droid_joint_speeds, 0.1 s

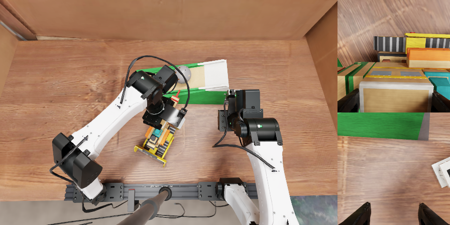R joints 1 65 61 -64 -2 -1, 258 -243 192, 41 1 -91, 3 -100 0, 42. L joints -40 109 102 -80 13 77, 263 -13 169, -10 -20 -97, -89 46 0, 63. Camera 53 -33 850, 33 0 -95, -1 -100 0

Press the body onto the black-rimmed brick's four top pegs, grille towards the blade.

[0.00, 0.00, 0.00, 0.00, 0.00, 0.00, 0.52, 0.01, 0.00, 0.00, 0.01, 0.01, 0.00, 0.76]
